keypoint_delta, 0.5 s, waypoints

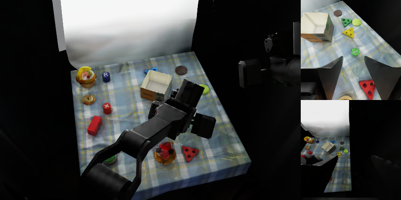R 285 531 522, -16 64 75, 98 -1 21, 86. L 107 755 513, 21 80 57, 94 -1 -34, 54. Camera 814, 0 79 61, 100 -1 0

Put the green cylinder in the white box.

L518536526504498499495499502
